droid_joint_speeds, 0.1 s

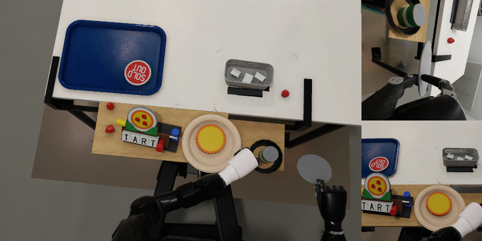R joints 26 -45 -8 -16 -49 -4 -26, 311 -408 107, 75 14 -64, 63 12 77, 1, tips 0 109 179, 2 128 175, -8 100 123, -30 101 120, -51 110 120. L joints -30 -5 -57 13 95 2 -10, 366 -196 -1, 23 -42 -88, 49 -73 48, 16, tips 12 113 182, 11 145 184, 14 106 127, 37 110 123, 59 116 121. Camera 226 54 1233, 22 2 -98, 9 -100 0

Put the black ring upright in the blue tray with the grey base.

[0.00, 0.00, 0.00, 0.00, 0.00, 0.00, 0.00, 1.00, 0.000, 0.000, 0.000, 0.000, 0.000, 0.000, 0.000, 0.000, 0.000, 0.000, 0.000, 0.000, 0.000, 0.000, 0.000, -0.05, -0.01, -0.11, 0.16, -0.01, 0.06, 0.10, 0.72, 0.000, 0.000, 0.000, 0.000, 0.000, 0.000, 0.000, 0.000, 0.000, 0.000, 0.000, 0.000, 0.000, 0.000, 0.000]
